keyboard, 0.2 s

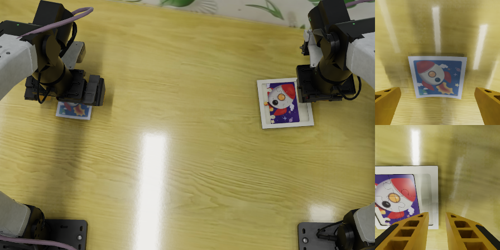R 245 818 293, 0 100 -1, 100 0 6, 19. L -262 821 295, 0 100 -1, 99 0 -10, 94. Camera 857, -2 96 27, 100 2 0

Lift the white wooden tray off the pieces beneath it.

R> f3 x1 L> f3
